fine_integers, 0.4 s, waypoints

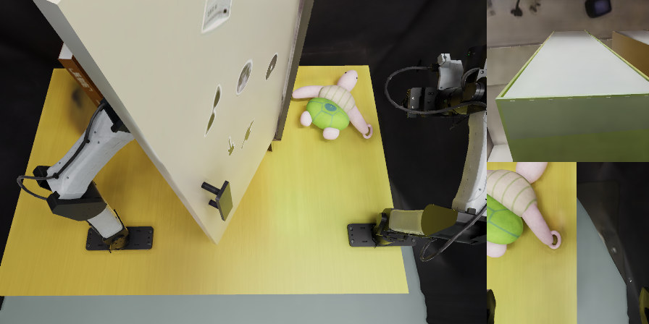R 278 -440 306, 48 2 -88, 1 -100 -2, 98. L 346 115 548, 99 -13 0, -13 -99 -2, 37. Camera -154 16 1014, 37 0 -93, -1 -100 -1
27760,-43971,30608,-30209,-11,-7751,9811,34645,11528,54816,21621,-1615,21589,3742

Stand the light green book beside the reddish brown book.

27747,-43965,30613,-30208,-11,-7750,9820,34606,12060,54665,21621,-1558,21548,0
